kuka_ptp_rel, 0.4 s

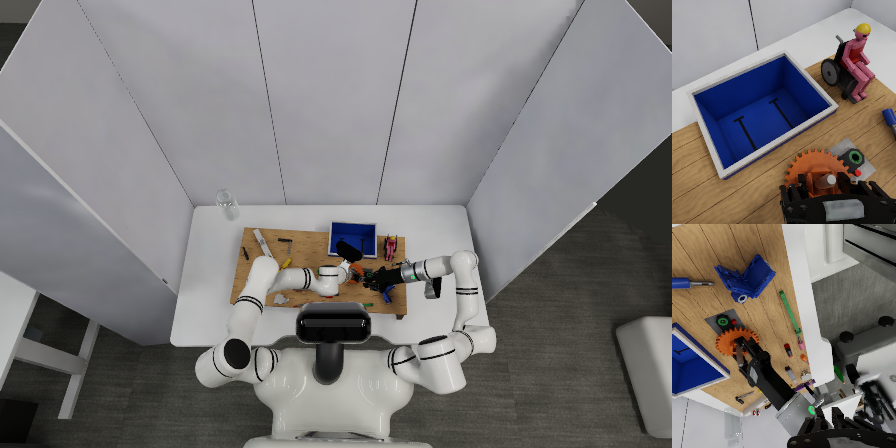R joints 20 97 -73 -91 -93 -102 312, 294 -117 297, 4 78 -63, -93 25 25, 14. L joints -79 -113 157 60 134 45 -239, 402 -80 123, 41 -28 -87, -56 -83 1, 42. Camera -162 13 1510, 48 -2 -87, -1 -100 2

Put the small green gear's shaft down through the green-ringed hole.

R: GRIP(17.8)
L: PTP_REL {A1 1.31, A2 8.69, A3 -0.75, A4 15.96, A5 0.46, A6 6.20, A7 -4.65}
L: GRIP(42.2)
